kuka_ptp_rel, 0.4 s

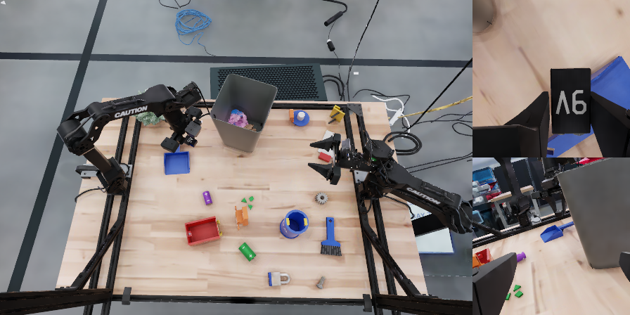R joints -31 7 0 2 -21 13, 73 -226 173, 19 98 -8, 94 -21 -25, 80. L joints 40 91 66 -58 14 67, 155 198 106, -11 -22 -97, -88 48 0, 26. Camera -312 22 1031, 40 0 -92, 2 -100 0

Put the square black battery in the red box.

L: PTP_REL {A1 -7.20, A2 -6.14, A3 -3.01, A4 -3.21, A5 -0.46, A6 -0.52}
L: GRIP(0.0)
